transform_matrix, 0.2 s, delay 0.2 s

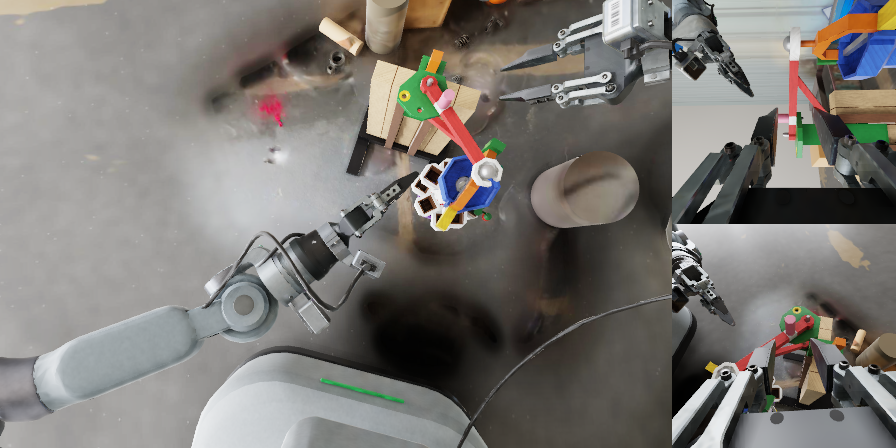R 529 -67 498, -13 76 -64, 98 18 1, 35. L 403 17 417, 77 -63 0, 0 0 -100, 32. Camera 289 69 967, 5 7 -100, 23 -97 -5
right matrix: -0.122 0.984 -0.127 0.529 0.630 0.176 0.756 -0.067 0.767 0.012 -0.642 0.498; gripper: 0.035
left matrix: -0.632 -0.002 0.775 0.403 -0.775 -0.001 -0.632 0.017 0.002 -1.000 -0.001 0.417; gripper: 0.032

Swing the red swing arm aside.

done
